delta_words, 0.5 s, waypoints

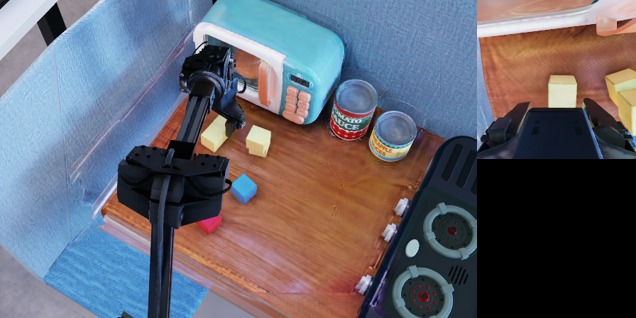R -34 825 512, -1 100 2, 81 2 -59, 50. Camera 870, 0 88 47, 100 0 0

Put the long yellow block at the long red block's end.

R down 18 near 2 tipnear 2 cw 1 open 1
